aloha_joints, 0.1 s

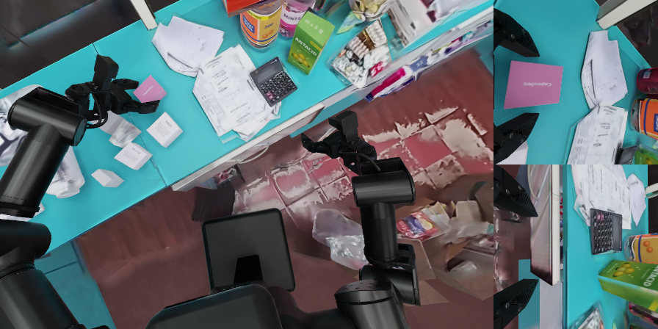R joints 9 -29 -16 -129 -11 68 32, 451 -332 -10, 66 24 -71, 34 -94 0, 103. L joints 103 138 99 -65 54 34 -33, 651 212 15, 40 -49 -78, -77 -64 0, 97. Camera 248 -69 769, 14 -1 -99, -16 -99 -1
[1.802, 2.401, 1.720, -1.142, 0.938, 0.602, -0.582, 0.94, 0.162, -0.499, -0.273, -2.252, -0.200, 1.181, 0.560, 1.00]

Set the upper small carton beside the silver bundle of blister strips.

[1.788, 2.377, 1.726, -1.175, 0.946, 0.623, -0.579, 0.94, 0.162, -0.499, -0.273, -2.252, -0.200, 1.181, 0.560, 1.00]
